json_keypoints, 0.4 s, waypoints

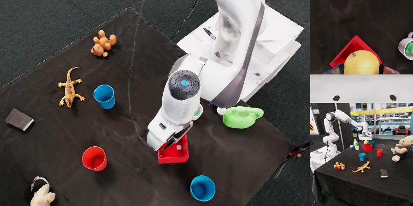R 522 165 143, 3 0 -100, -100 -7 -3, 58. Camera 739 318 851, -30 -33 -89, -74 67 0
{"arm": {"points": [518.7, 165.1, 263.1, 561.2, 167.8, 144.4, 483.5, 162.2, 142.0]}}

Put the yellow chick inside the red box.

{"arm": {"points": [537.3, 186.8, 252.2, 573.3, 190.3, 132.3, 501.9, 182.7, 132.2]}}
